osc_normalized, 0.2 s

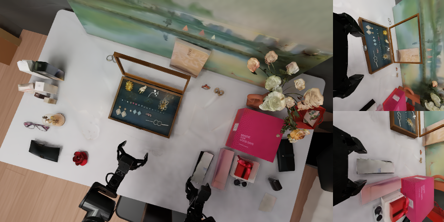R 183 -119 65, 58 -1 -82, -3 -100 0, 83. L 251 232 165, 79 -10 -60, -15 -99 -3, 107. Camera 393 138 1171, 6 3 -100, 36 -93 0

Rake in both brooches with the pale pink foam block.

[0.004, -0.105, 0.003, -0.003, -0.150, 0.028, -0.56, 0.000, 0.000, 0.000, 0.000, 0.000, 0.000, -1.00]
